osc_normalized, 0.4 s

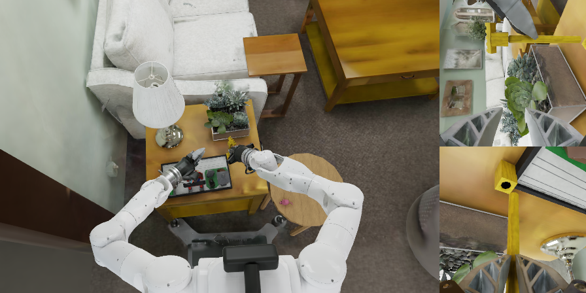R 569 -24 144, 57 43 -70, -55 83 7, 10. L 545 108 185, 67 -72 -18, -13 13 -98, 21. Camera 17 59 1433, 40 -2 -92, -7 -100 -1

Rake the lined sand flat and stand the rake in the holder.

[0.017, -0.023, -0.091, -0.075, -0.023, 0.016, 1.00, -0.003, 0.000, -0.001, 0.000, 0.000, 0.000, 0.63]
